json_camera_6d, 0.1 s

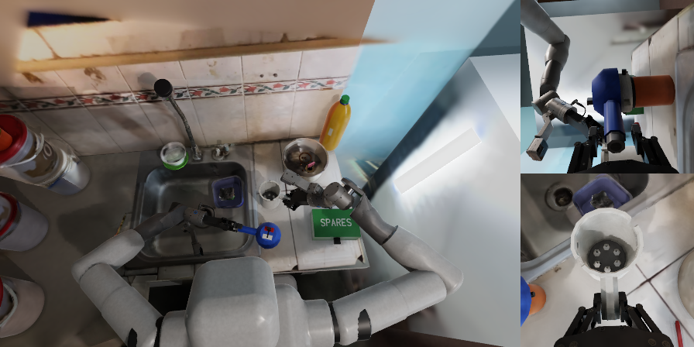R 101 97 1021, -54 11 84, 45 -80 39, 20. L -75 202 990, 97 20 -12, 2 45 89, 42. Camera 1238, -2 -45 -89
{"right": {"position": [0.101, 0.097, 1.021], "rotation": [-0.711, -0.588, -0.385, 0.451, -0.802, 0.392], "gripper": 0.020}, "left": {"position": [-0.075, 0.202, 0.990], "rotation": [-0.236, 0.871, -0.431, 0.016, 0.447, 0.895], "gripper": 0.042}}

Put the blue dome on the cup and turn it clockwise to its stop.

{"right": {"position": [0.101, 0.106, 1.034], "rotation": [-0.703, -0.607, -0.371, 0.474, -0.789, 0.391], "gripper": 0.000}, "left": {"position": [-0.061, 0.206, 0.988], "rotation": [-0.241, 0.870, -0.430, 0.014, 0.446, 0.895], "gripper": 0.042}}
